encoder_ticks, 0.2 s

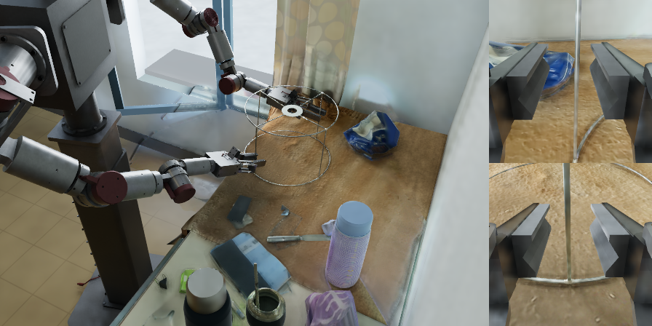R joints 138 -100 -144 -29 54 0 -16, 469 118 71, 60 70 -38, 76 -65 -1, 29. L joints 53 61 4 -45 -99 -52 12, 653 357 114, 93 -36 -10, -37 -93 0, 30. Camera 650 -1019 1041, -15 75 -65, 98 19 0
3616,910,405,1721,2665,2044,1861,29,2655,2740,2099,1535,920,1452,2180,30

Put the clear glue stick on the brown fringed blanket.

3577,926,471,1671,2649,2069,1807,30,2669,2719,2088,1495,919,1443,2202,30
